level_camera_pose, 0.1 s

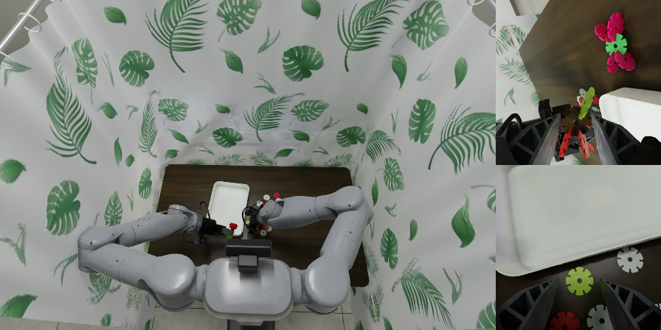R -12 1282 467, -42 88 20, 42 -1 91, 39. L -92 1204 399, 81 59 -2, -54 76 35, 31. Camera 1320, -1 85 52, 100 1 0
R497821367458588520542499591039 L477801350581559498446576535031

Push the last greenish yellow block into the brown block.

R497823367458588520542499591040 L477801350581559498446576535024
